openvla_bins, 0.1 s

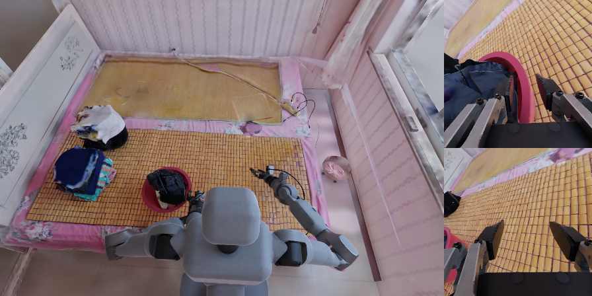R 205 136 1500, -47 -31 83, 84 14 53, 65. L -176 260 1444, -18 -33 92, 83 45 33, 32. Camera 1529, 0 -55 -84

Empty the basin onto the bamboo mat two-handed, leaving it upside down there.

119 134 127 127 123 132 143 126 137 124 133 127 141 82
